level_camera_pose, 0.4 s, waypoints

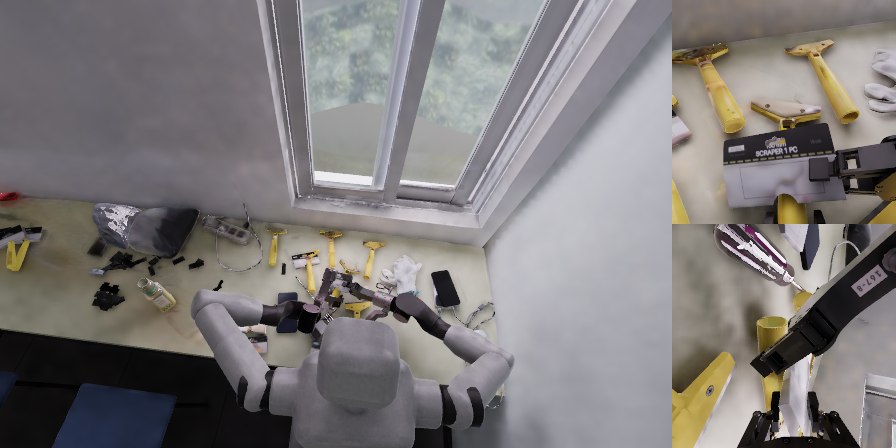R 54 1278 525, -79 40 47, -34 -92 21, 25. L 9 1306 502, 36 71 60, 90 -10 -42, 39. Camera 1328, 1 84 54, 100 -1 0
R513819381421540547466408521025 L502826375536571560590490458039

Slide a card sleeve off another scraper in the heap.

R513819381421540547466408521023 L499813374531577556590494458040
